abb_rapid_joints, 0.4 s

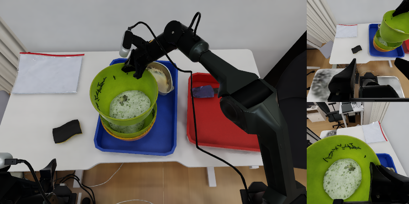R joints 30 134 -121 44 59 -69, 423 105 289, 2 72 -70, 99 -9 -6, 5. L joints 3 1 -29 0 73 3, 91 306 363, 71 3 -70, 0 -100 -3, 100. Camera 7 17 849, 45 -1 -89, -1 -100 0
T_ROB_R: MoveAbsJ [30.4,134.2,-121.1,43.9,59.2,-68.7], vmax, fine, tool0;
T_ROB_R: g_MoveTo 5.3;
T_ROB_L: MoveAbsJ [3.2,0.7,-29.3,-0.4,72.8,3.4], vmax, fine, tool0;
T_ROB_L: g_MoveTo 99.8;

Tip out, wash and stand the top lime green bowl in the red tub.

T_ROB_R: MoveAbsJ [30.5,132.8,-121.2,44.0,59.4,-68.3], vmax, fine, tool0;
T_ROB_R: g_MoveTo 0.0;
